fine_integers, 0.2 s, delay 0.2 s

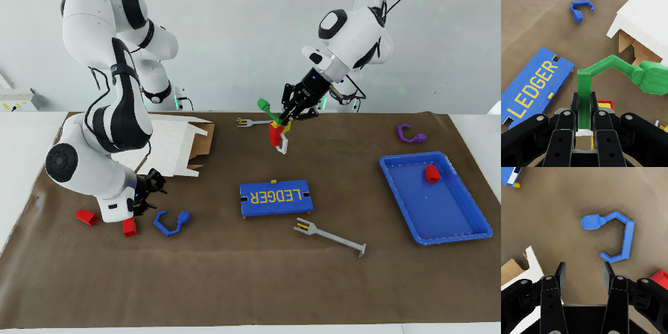R 616 -287 121, -29 26 -92, 72 -57 -39, 48. L 429 79 251, 29 -60 -74, -83 -55 12, 14. Camera 1041 -46 876, -58 3 -82, 2 100 2
61618,-28723,12068,-24886,-11994,2166,4842,42935,7895,25082,23049,-11710,7863,1364

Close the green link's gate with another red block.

62643,-34335,10286,-28554,-8582,1550,4801,43201,7513,25564,23074,-11631,7924,17
